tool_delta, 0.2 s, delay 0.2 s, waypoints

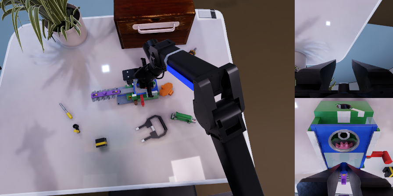R -50 653 269, -48 87 -8, 16 0 -99, 14. L -621 531 264, -35 83 44, -90 -18 -39, 36. Camera 759, -2 95 30, 100 2 0

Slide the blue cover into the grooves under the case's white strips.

R485501503499497499495 L500500500500500500501
